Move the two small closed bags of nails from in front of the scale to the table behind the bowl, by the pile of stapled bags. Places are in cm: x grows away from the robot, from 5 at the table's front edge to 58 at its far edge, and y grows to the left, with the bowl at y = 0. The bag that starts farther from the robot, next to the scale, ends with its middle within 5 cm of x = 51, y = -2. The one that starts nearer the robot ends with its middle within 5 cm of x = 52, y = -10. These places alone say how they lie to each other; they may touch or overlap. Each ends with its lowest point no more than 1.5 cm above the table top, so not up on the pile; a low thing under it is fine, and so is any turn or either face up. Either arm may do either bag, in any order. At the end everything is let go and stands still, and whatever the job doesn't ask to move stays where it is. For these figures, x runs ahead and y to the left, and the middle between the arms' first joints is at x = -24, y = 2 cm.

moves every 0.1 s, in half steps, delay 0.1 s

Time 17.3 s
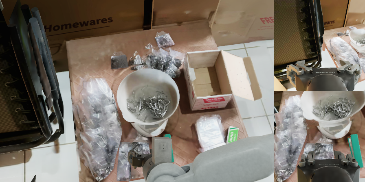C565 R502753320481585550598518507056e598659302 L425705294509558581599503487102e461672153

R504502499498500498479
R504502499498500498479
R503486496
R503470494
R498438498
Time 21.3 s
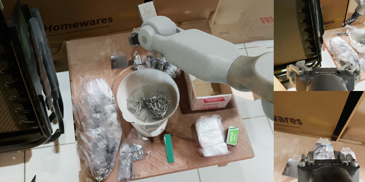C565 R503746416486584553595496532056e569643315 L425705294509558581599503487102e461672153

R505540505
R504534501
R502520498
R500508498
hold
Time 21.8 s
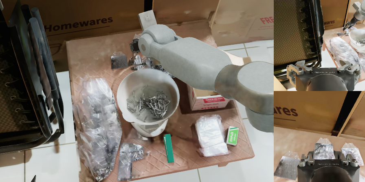C565 R505754417487584553595495531056e563648313 L425705294509558581599503487102e461672153

hold
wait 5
R500502500500500500514
R500500500502500500512
R500500500502500500510
hold
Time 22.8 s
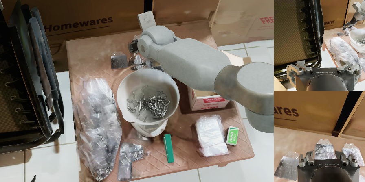C565 R504754417487583553595495531065e563649313 L425705294509558581599503487102e461672153

R504500501
R504500503
R504500503
R505486497
R502470490
R500436486
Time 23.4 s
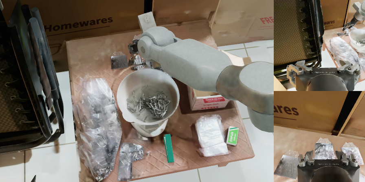C565 R505753416487584554595494531067e565647314 L425705294509558581599503487102e461672153

R498412479
R494404477
R492404474
R495428481
R494450489
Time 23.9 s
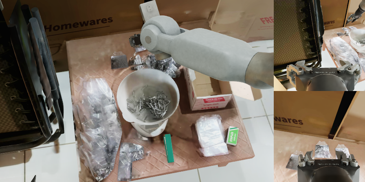C565 R506734411488583554595494531067e579639316 L425705294509558581599503487102e461672153

R497478493
R498490498
R502496500
R502496500
R502496500
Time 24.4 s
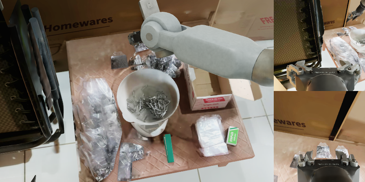C565 R505729409487583554595495531067e582636317 L425705294509558581599503487102e461672153

R502496502
R502496502
R502496502
hold
hold
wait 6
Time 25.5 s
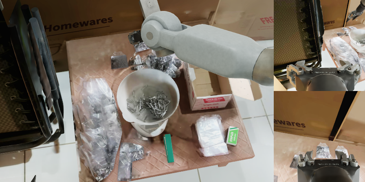C565 R505729409487583554595495531067e582636317 L425705294509558581599503487102e461672153

hold
hold
hold
hold
hold
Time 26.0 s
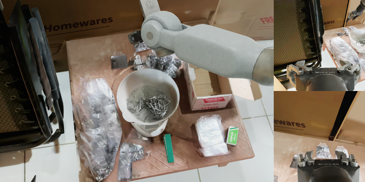C565 R505729409487583554595495531067e582636317 L425705294509558581599503487102e461672153

hold
hold
hold
hold
hold
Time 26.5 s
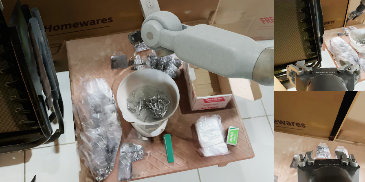C565 R505729409487583554595495531067e582636317 L425705294509558581599503487102e461672153

done
